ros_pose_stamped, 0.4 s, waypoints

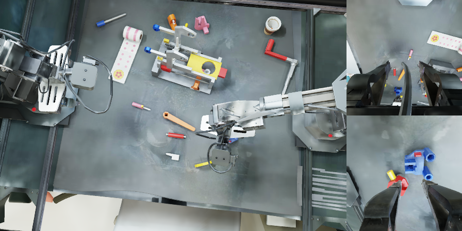R -67 -158 82, -3 -35 -94, 9 93 -35, 30. L -33 280 253, -1 -24 -97, 100 1 -1, 49. Camera -196 22 919, 19 1 -98, 9 -100 1
right_pose: {position: {x: -0.0670, y: -0.1582, z: 0.0818}, orientation: {x: -0.047, y: -0.983, z: 0.176, w: 0.009}}
right_gripper: {position: 0.0297}
left_pose: {position: {x: -0.0329, y: 0.2800, z: 0.2534}, orientation: {x: 0.697, y: 0.707, z: -0.089, w: 0.080}}
left_gripper: {position: 0.0488}

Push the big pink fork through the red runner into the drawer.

right_pose: {position: {x: -0.0711, y: -0.1740, z: 0.0410}, orientation: {x: -0.034, y: -0.982, z: 0.188, w: 0.006}}
right_gripper: {position: 0.0293}
left_pose: {position: {x: -0.0329, y: 0.2800, z: 0.2533}, orientation: {x: 0.697, y: 0.707, z: -0.088, w: 0.080}}
left_gripper: {position: 0.0493}
